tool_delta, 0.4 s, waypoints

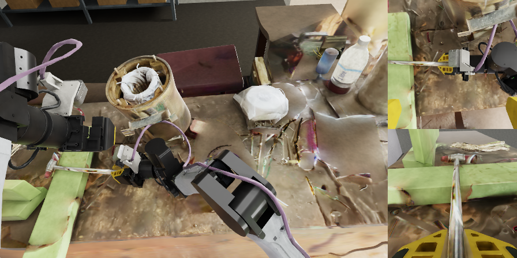R -280 649 343, -98 19 8, 8 -1 100, 13. L -251 388 286, 5 87 48, 100 -3 -5, 94. Camera 706, -5 80 60, 100 6 0

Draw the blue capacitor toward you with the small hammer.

R537493491498497503487
